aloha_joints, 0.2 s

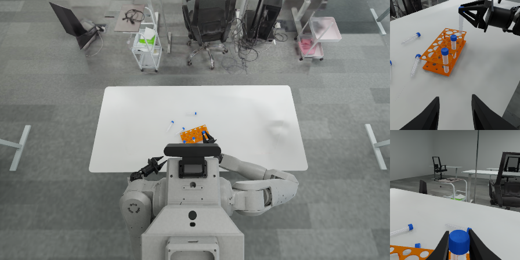R joints -9 -52 69 112 -22 29 -40, 419 -75 162, 88 45 14, 45 -89 2, 20. L joints -53 -1 22 -135 -3 3 66, 225 198 189, 60 -71 -37, -77 -64 0, 34. Camera 24 -8 1321, 34 0 -94, -1 -100 0
[-0.926, -0.016, 0.391, -2.364, -0.045, 0.060, 1.149, 0.38, -0.164, -0.911, 1.210, 1.954, -0.380, 0.503, -0.699, 0.23]

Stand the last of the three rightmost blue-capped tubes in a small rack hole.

[-0.926, -0.016, 0.391, -2.364, -0.045, 0.060, 1.149, 0.40, -0.161, -0.905, 1.212, 1.933, -0.377, 0.510, -0.700, 0.11]
